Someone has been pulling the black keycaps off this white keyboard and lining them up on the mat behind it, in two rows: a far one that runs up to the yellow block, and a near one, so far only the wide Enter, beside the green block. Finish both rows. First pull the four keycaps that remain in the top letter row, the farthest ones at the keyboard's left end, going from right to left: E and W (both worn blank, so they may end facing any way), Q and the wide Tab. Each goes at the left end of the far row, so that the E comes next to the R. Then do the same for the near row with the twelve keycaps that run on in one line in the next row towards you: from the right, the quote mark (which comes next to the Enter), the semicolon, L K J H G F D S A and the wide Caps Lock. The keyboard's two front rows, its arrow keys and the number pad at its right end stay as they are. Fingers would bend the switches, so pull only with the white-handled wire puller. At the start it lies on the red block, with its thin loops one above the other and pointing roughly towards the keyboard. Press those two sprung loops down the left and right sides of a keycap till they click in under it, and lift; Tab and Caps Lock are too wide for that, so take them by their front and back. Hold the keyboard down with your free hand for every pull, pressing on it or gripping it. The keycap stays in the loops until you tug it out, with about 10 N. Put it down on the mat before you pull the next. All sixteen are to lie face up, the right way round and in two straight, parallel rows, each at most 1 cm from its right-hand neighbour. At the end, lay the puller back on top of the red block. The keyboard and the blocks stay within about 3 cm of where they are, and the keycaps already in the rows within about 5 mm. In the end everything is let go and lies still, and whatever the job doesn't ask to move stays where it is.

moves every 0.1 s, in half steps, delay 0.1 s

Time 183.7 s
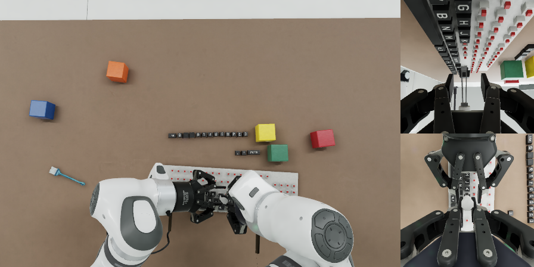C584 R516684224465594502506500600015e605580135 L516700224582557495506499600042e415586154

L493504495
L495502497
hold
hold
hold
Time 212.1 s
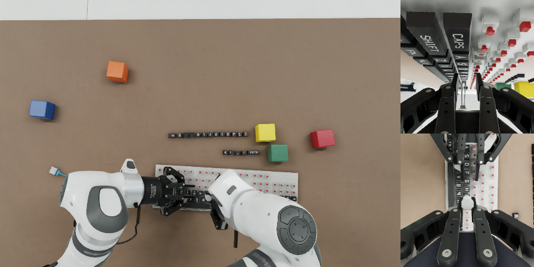C584 R506693225465594502507500600015e597581142 L494710226580560493507503600028e411586156

L502482490506500492500
L501482489505500493500
L499484493503500495500
L499486496
L500492500
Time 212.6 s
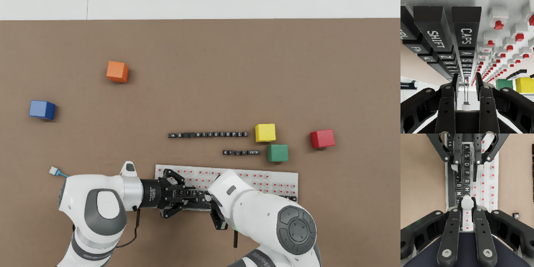C584 R506693225465594502507500600015e597581142 L495709225581558494507500600028e411585154

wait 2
L500504503
L500504503
L500504503
L500504503
L500504503
L500504503
L500504503
L500504503
R501508502 L500510503
R501516502 L501516502
R501524502 L501518502
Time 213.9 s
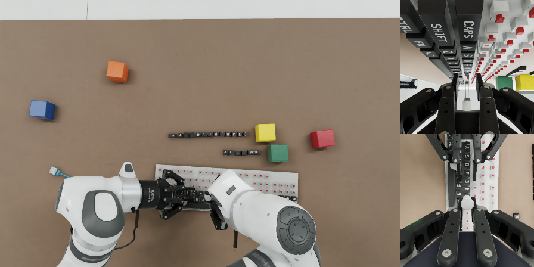C584 R506693225464593503507500600015e597581142 L494708225582557495507500600028e411585153

R504530502 L501518502
R506530501 L501514504
R506528501 L501514504
R503518500 L502514506
R501508502 L502516506
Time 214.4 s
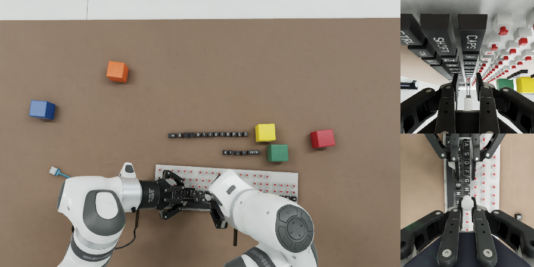C584 R506696225464593503507500600015e596581143 L494709224582557494507500600028e411585154

R503506500 L502516506
R503502500 L502514506
R501496502 L502514506
R501496502 L502514506
R501496502 L502514506
R501496502 L502514506
R501496502 L502514506
R501496502 L502514506
R501496502 L502514506
R501496502 L502514506
R501496502 L502514506
R501496502 L502514506
R501496502 L502514506
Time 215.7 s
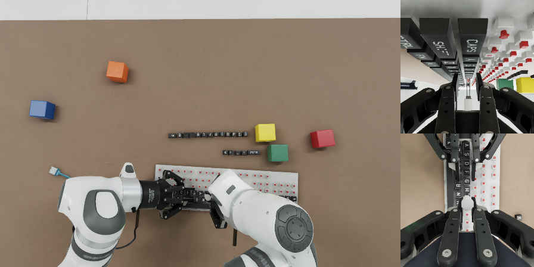C584 R506696225464593503507500600015e596581143 L494710224582557494507500600028e411585155

R503496503 L502514506
R503498503 L502514506
L502514506
L502514506
L502514506
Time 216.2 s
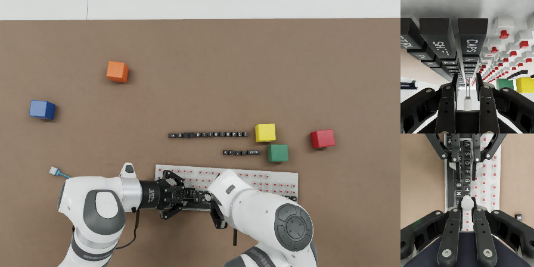C584 R506696225465594502506500600015e596581143 L494710224582557494507500600028e411585155

L502514506
L502514506
R500476503 L502514506
R500454503 L502514506
R501442502 L502514506
R500434500 L502514506
R503438495 L502514506
R507450487 L502514506
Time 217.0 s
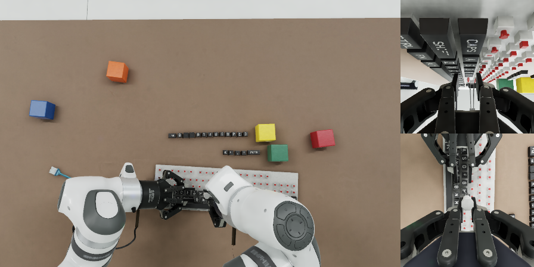C584 R505689227465594502507500600015e597581142 L494710224582557494507500600028e411585155

R510470484 L502492506
R509484482 L502470506
R509492485 L512452506501500502514
R509496485 L521438504501500502514
R509496485 L520440499500500503513
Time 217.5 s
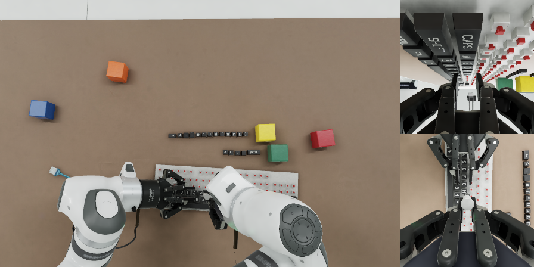C584 R505685227465594502507500600015e599581140 L495709225583556495507499600034e411585155

R509496485 L529444492
R507496487 L535454487
R507496487 L537460485
R507498489 L535466489497500505500
R504500492 L529468494498500507500
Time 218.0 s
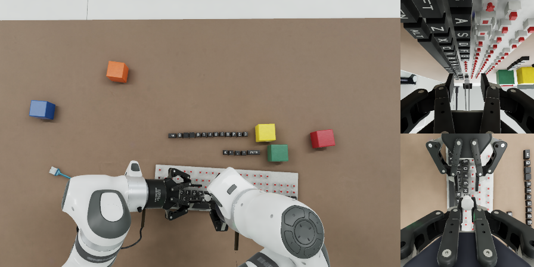C584 R506685225465594502507500600015e599581139 L501704225583555494508499600042e411585153

L525472495499498506500
L523476497499498506500
R498502504 L525478495499498506500
R498502504 L526480497497496505500
R497502505 L523480499497496505500
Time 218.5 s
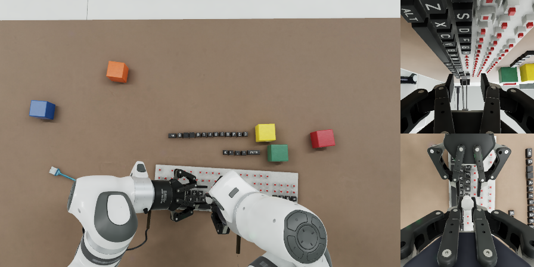C584 R506685224465594502507500600015e600580138 L504702224583556494509498600042e412585152

R497502505 L518482500498496504500
R495502504 L514482501
R495502504 L511484501
R495502504 L511484501
R497502505 L511484501
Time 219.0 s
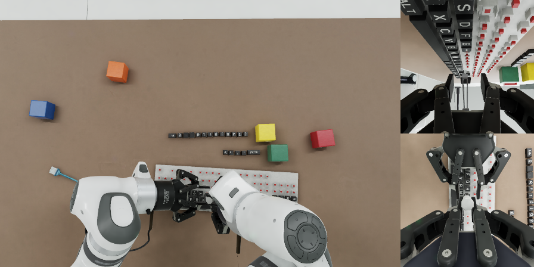C584 R506685224465594502507500600015e600580138 L505702224582556494508498600042e412585152

R497502505 L510484500
R497502505 L506486498
R498502504 L500490497
R497502503 L495494497
R497502503 L492496496
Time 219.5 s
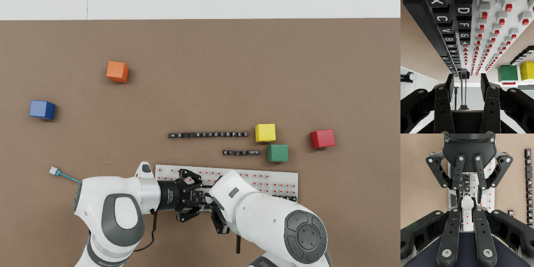C584 R506684225465594503507500600015e600580138 L507701225582557495507499600042e413585152

R497502503 L493498495
L493500495
L492502494
L492504494
L492504494
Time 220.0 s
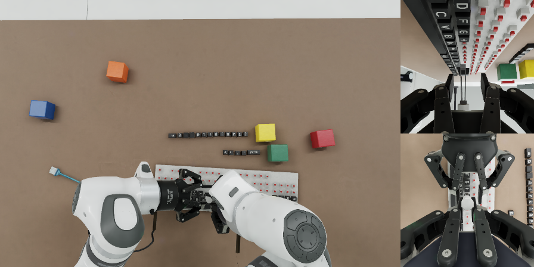C584 R506685225465594503507500600015e600580139 L507700225582557495506499600042e412584151

L495502497
hold
hold
hold
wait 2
L498500501499500498460
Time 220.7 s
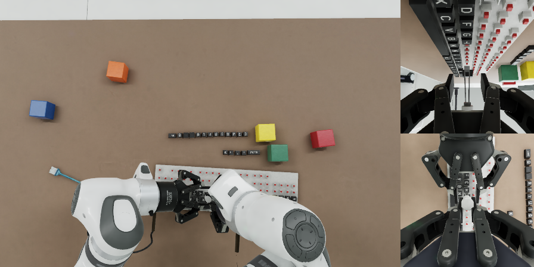C584 R506685225465594503507500600015e600581139 L506700224582558495507499600042e412584150

L498500501499500498460
L498500501499500498460
L500500500499500498476
L500500500499500498487
L500500500499500498487
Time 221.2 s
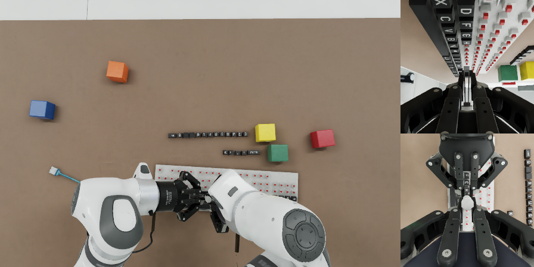C584 R506685225465594503507500600015e600581139 L506700224582558495507499600013e412584150

L500500500499500498487
hold
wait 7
R502480499 L503506500
R502458499 L503514500
R502438499 L503522500
